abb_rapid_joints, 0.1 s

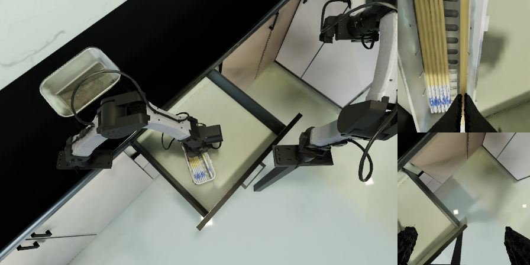R joints -13 78 99 -85 -7 -11, 277 -440 313, 45 2 -90, 0 -100 -2, 94. L joints -83 135 80 -28 -2 -103, 59 -26 -87, 5 -13 -99, 34 -93 14, 6. Camera -242 -26 894, 36 1 -93, -2 -100 -1
T_ROB_R: MoveAbsJ [-13.0,78.1,98.8,-84.9,-6.9,-11.5], vmax, fine, tool0;
T_ROB_R: g_MoveTo 94.0;
T_ROB_L: MoveAbsJ [-82.9,134.5,80.4,-27.7,-2.1,-103.4], vmax, fine, tool0;
T_ROB_L: g_MoveTo 5.5;

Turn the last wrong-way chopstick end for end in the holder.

T_ROB_L: MoveAbsJ [-82.8,141.7,80.9,-21.1,-1.9,-102.9], vmax, fine, tool0;
T_ROB_L: g_MoveTo 2.8;
